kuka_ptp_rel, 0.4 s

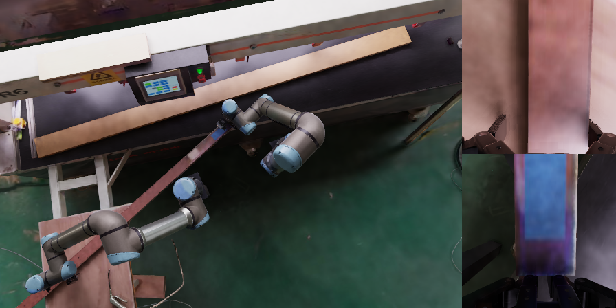R joints 112 -92 140 -137 -91 93, 271 -59 11, 0 0 -100, 94 33 0, 14. L joints 181 -45 70 -115 -90 -198, -152 1059 11, 0 0 -100, 94 34 0, 88. Camera -140 110 1701, 14 -6 -99, -38 -92 0

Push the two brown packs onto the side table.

R: PTP_REL {A1 3.74, A2 1.77, A3 -1.90, A4 0.19, A5 -0.09, A6 3.37}
R: GRIP(14.3)
L: PTP_REL {A1 0.50, A2 0.38, A3 -0.77, A4 0.56, A5 -0.05, A6 -0.14}
L: GRIP(87.5)
